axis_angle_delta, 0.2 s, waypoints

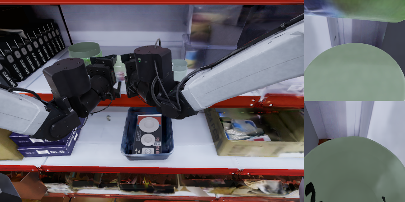R 360 90 106, 87 48 -11, -10 -5 -99, 82. L 356 131 104, 97 -25 -1, 1 3 100, 80. Camera -73 6 332, 77 2 -64, 2 -100 0

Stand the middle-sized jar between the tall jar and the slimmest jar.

right position: 0.2 -0.1 0.0; rotation: -0.79 -0.23 -0.56 0.7; gripper: 4.1
left position: 0.0 0.0 0.0; rotation: 0.12 0.18 0.98 0.1; gripper: 9.8
